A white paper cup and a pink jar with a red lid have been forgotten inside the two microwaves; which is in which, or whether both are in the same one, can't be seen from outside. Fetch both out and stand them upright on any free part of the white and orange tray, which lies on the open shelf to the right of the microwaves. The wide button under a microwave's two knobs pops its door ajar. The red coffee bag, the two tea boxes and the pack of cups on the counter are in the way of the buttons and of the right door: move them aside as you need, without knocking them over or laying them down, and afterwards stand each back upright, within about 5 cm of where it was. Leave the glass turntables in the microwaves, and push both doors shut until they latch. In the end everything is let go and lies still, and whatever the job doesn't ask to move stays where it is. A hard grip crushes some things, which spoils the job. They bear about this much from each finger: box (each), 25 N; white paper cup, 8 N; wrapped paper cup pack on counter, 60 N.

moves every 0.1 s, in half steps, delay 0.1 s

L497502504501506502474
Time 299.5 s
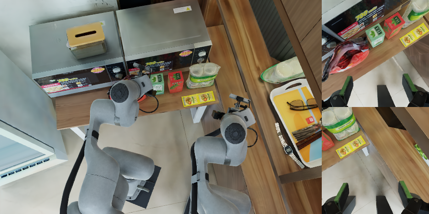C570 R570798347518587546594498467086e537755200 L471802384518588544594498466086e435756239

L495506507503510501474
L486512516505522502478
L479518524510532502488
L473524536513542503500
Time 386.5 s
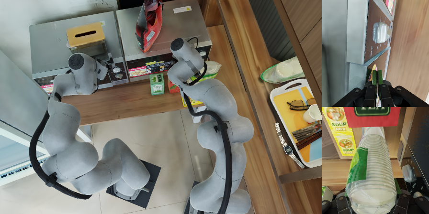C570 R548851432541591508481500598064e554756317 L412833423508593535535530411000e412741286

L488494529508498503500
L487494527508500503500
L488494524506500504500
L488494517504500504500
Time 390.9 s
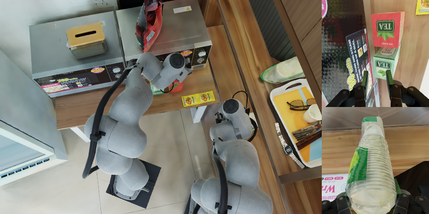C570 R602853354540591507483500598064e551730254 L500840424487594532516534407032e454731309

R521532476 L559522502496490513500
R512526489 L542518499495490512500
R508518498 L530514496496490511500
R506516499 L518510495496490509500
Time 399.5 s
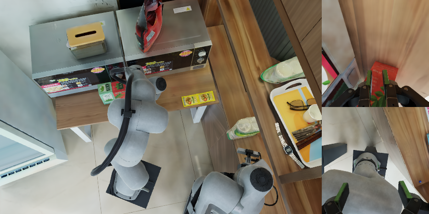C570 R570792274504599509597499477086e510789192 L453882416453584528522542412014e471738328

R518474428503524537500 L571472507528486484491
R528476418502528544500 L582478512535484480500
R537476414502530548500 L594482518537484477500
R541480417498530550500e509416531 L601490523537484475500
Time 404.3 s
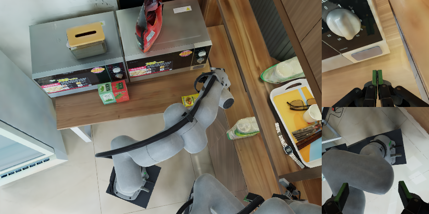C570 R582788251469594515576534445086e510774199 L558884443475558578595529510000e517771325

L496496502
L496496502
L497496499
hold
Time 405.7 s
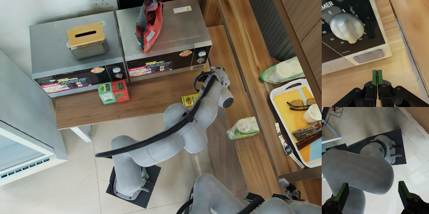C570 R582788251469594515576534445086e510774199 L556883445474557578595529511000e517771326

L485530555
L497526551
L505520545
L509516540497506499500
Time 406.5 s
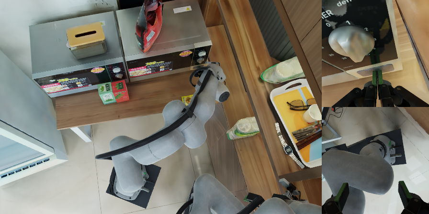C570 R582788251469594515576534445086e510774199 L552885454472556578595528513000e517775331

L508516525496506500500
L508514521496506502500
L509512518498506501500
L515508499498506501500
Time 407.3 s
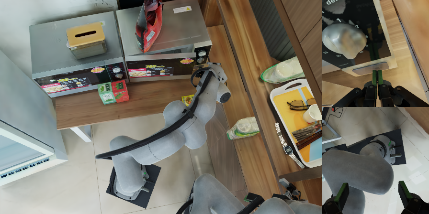C570 R582788251469594515576534445086e510774199 L555885452474557578595528511000e517774329

L504454428482512505500
L496432426473518509500
L488402423463526512500
L483380417457532513500
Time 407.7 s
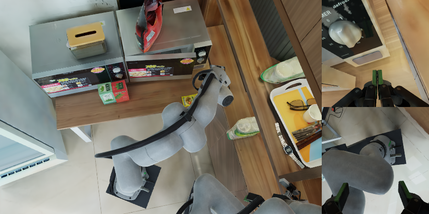C570 R582788251469594515576534445086e510774199 L558879443477561576595531504000e514767325

L476362422456538511500
L469354426456542511500
L461348437459544512500
L458348443462546513500
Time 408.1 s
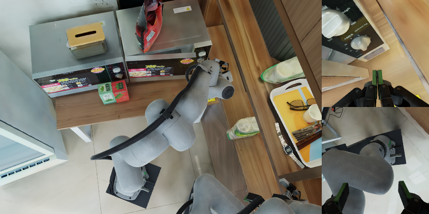C570 R582788251469594515576534445086e510774199 L557860436485573567592535483000e499750323

L453348456465548515500
L453350465471548517500
L450356481473550518500
L450364494476552519500
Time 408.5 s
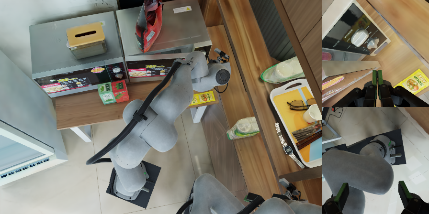C570 R582788251469594515576534445086e510774199 L552838432493583556584535458000e481738319

L448382513476552519500
L447396529478554518500
L451420549479554517500
L454442564479554515500
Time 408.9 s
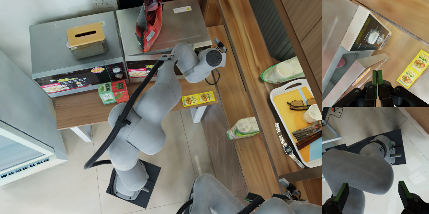C570 R582788251469594515576534445086e510774199 L544820433499589546568534435000e471734316

L457470571479552513500
L464488574480548510500
L476500568485540510500
L485510564487534509500
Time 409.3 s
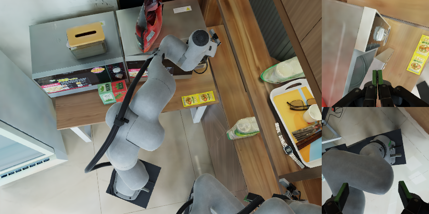C570 R582788251469594515576534445086e510774199 L537815440505593536552529419000e469734318

L492512555490530507500
L494512550491526505500
L494508546491522505500
L493506539493518504500
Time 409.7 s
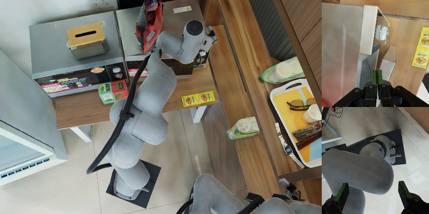C570 R582788251469594515576534445086e510774199 L534817446508595529538524411000e473737323

L497502533495514503500
L497502530495514503500
L497502530495514503500
L496504531495514503500
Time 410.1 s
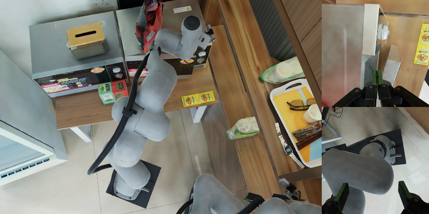C570 R582788251469594515576534445086e510774199 L532819449509596525533521408000e474738326

L495502530496512502500
L497502526496510502500
L499500521499508503500
L500498518499506503500
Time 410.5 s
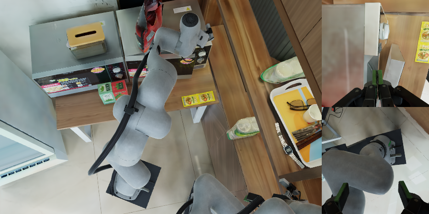C570 R582788251469594515576534445086e510774199 L532819451510597523530519406000e475740328

L501496515
L499496516
L498496514
L499500512
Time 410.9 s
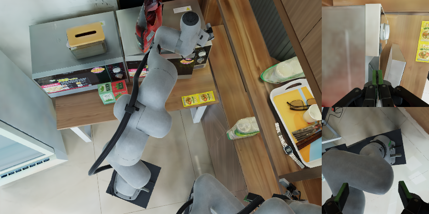C570 R582788251469594515576534445086e510774199 L532819452510597522528519406000e476740329

L501500506
hold
hold
hold
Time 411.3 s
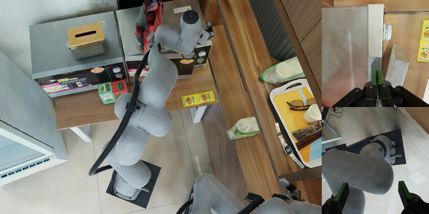C570 R582788251469594515576534445086e510774199 L532819453509597522527519406000e476741331

hold
L496500497
L496500497
L496500497
L496500497
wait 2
L498508496
L498518496
L498538496
L498558496
L499566489502498499500
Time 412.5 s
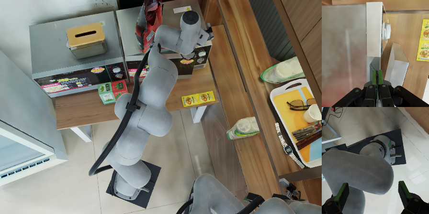C570 R582788251469594515576534445086e510774199 L531821453509597521527518405000e476741331

L500566482503496496500
L499550458501492497500
L497530437501488497500
L491512415501482497500
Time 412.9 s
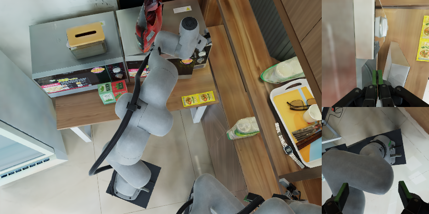C570 R582788251469594515576534445086e510774199 L530830450508598519528517405000e476741330

L484498401499480498500
L471494394499478498500
L462494394499478498500
L453496394500476500500
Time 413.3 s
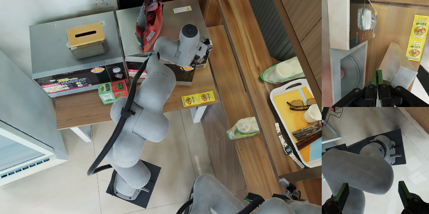C570 R582788251469594515576534445086e510774199 L529831438506598517536513408000e472737324

L450498396498476501500
L446498397498476501500
L443500401497476499500
L438500404496474500500
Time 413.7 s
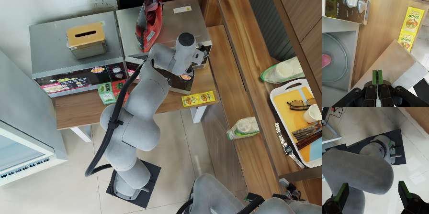C570 R582788251469594515576534445086e510774199 L522831425504599515546511412000e464733315

L433500404496474500500
L430498405496474502500
L427498409496474502500
L423498414494472501500
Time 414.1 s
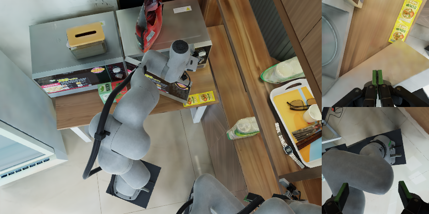C570 R582788251469594515576534445086e510774199 L514831414502599512556508418000e455730307

L417498419494472501500
L411500426494472501500
L409500431494472501500
L408500437494472501500
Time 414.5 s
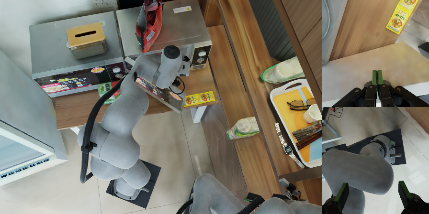C570 R582788251469594515576534445086e510774199 L503831404500600507567505426000e447730299

L408500441496470502500e449508430
L407500448496470502500e455510433
L407500453495470503500
L409500461495470503500
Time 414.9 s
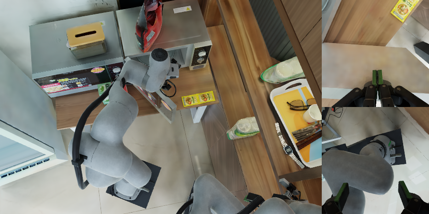C570 R582788251469594515576534445086e510774199 L490831397500600502576501435000e440731292

L411500466496472504500
L430496477497474504500
L446492487497476504500
L482484500504480503500
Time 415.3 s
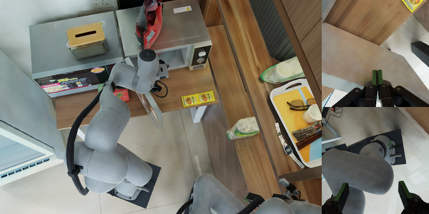C570 R582788251469594515576534445086e510774199 L478830392499600498584499446000e437732286

L510480511508482503500
L530480520521480501500
L541482528531476500500
L544488534542474499500
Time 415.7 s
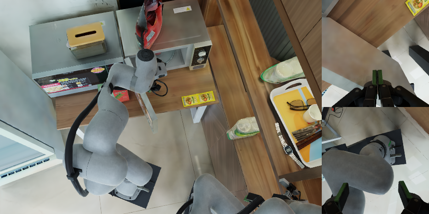C570 R582788251469594515576534445086e510774199 L477828392500600499588500452000e437732284

L542496530547472499500
L539502528551470499500
L537504528553470498500
L537506528554470500500
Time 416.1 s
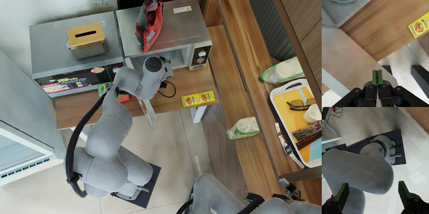C570 R582788251469594515576534445086e510774199 L485827398498598520594509467000e438732280

L539506529554470500500
L541508533552470501500
L545510536552472501500
L545516540550472502500
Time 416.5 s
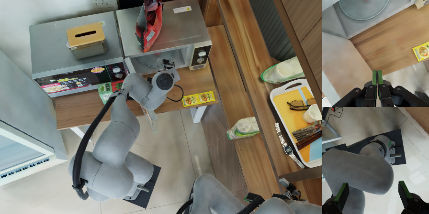C570 R582788251469594515576534445086e510774199 L490827403490590543597518485000e443733276

L548522543547474503500
L551530548543476505540
L556534553541478506540
L558538562540480509540
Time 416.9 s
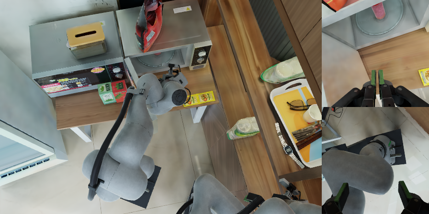C570 R582788251469594515576534445086e510774199 L493829408477576561597526504008e455732277

L562544570539482511540
L557556572540482509540
L558566574540484504540
L553576574545488495540
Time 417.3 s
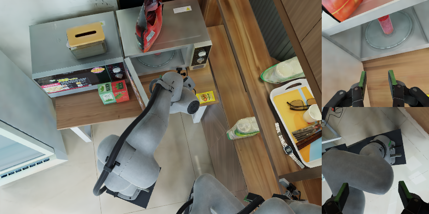C570 R582788251469594515576534445086e510774199 L497834415463558573592533520045e465731289

L549584571546490488537
L544592570546494481527
L542598566547496478518
L540600562546498479509
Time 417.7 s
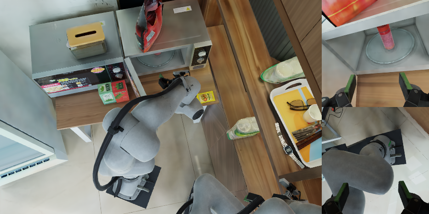C570 R582788251469594515576534445086e510774199 L500841423459539582590529532076e466732310

L541596555541500479500
L540586543531502482500
L535576538528502484500
L531560534523502488500
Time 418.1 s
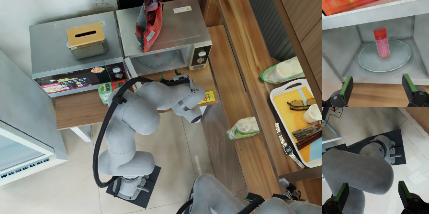C570 R582788251469594515576534445086e510774199 L502852432459521589591514539085e467741336

L528550529521502489500
L528544524518504491500e514556567
L526538520515504490500e511550557
L523534515512504492500
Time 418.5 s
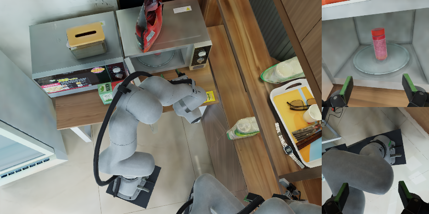C570 R582788251469594515576534445086e510774199 L503857436459513590591507541085e469749346

L522532513510504493500
L520530512510506493500
L520530512512506492500
L521528510510506493500
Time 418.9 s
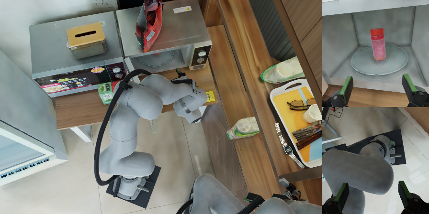C570 R582788251469594515576534445086e510774199 L503860438459509591591504541085e469753351

L521524507508506494500e505530529
L522520504504506496500e505524522
L521518503504506494500
L520516499502504495500
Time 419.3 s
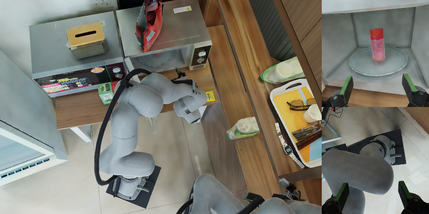C570 R582788251469594515576534445086e510774199 L503861439459507591591503541085e470756354

L520514499502504495500
L517512498500504496500
L513508498
L506504499
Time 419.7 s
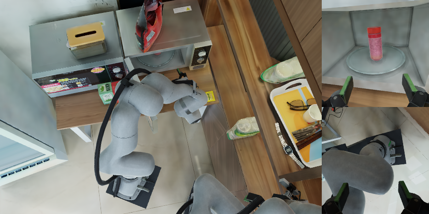C570 R582788251469594515576534445086e510774199 L505863439460507592592501540085e470757355

hold
hold
hold
L496500506500500500485
